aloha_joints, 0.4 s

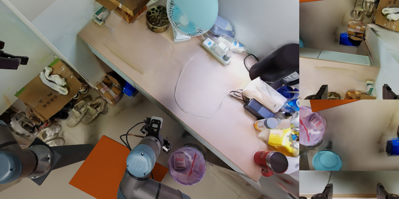R joints 101 -89 137 -159 -96 18, 429 -116 101, 37 -4 -93, 12 99 0, 72. L joints 73 -125 111 -102 -82 -15, 374 375 426, 46 1 -89, -2 100 0, 88. Camera 384 -91 874, 19 13 -97, 55 -84 0
[1.282, -2.189, 1.945, -1.775, -1.426, -0.255, 1.00, 1.764, -1.549, 2.388, -2.766, -1.679, 0.310, 0.82]

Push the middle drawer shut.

done
